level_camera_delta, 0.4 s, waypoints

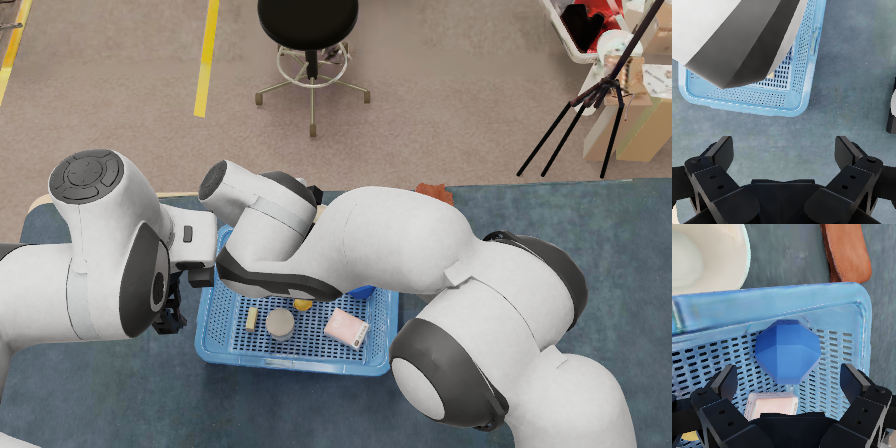R -1 1045 425, 58 81 -9, 80 -58 -13, 85. L -226 812 292, 3 100 1, 5 1 -100, 85. Camera 1137, -1 90 44, 100 1 0

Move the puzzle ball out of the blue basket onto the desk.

R536550494500500500500
